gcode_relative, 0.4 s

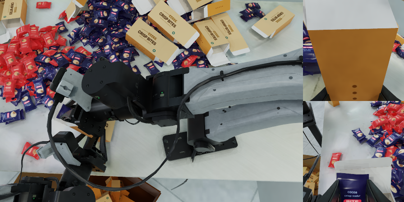R 89 -95 170, 27 83 -48, 93 -36 -11, 29. L 64 -129 79, 90 -41 -16, -31 -84 44, 39. Camera -127 -236 610, 42 -9 -90, -20 -98 0

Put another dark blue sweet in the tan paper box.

T1 G91 G1 X-0.4 Y-0.3 Z-1.1 A0.1 B0.0 C0.2 S39.8
T2 G91 G1 X0.0 Y0.0 Z0.0 A0.0 B0.0 C0.0 S37.1
